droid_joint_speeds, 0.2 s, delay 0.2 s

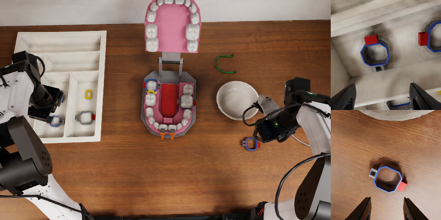R joints -15 93 60 -59 -11 -30, 262 -285 81, -1 19 -98, 25 -95 -19, 32. L joints 18 114 88 -63 -1 -55, 356 375 77, -2 1 -100, 96 -28 -2, 55. Camera 32 30 906, 36 -2 -93, -3 -100 1

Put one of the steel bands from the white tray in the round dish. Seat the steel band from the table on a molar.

[0.30, -0.03, -0.11, 0.13, 0.23, 1.81, 0.66, 0.02, 0.04, -0.06, 0.11, 0.00, 0.03, 0.40]
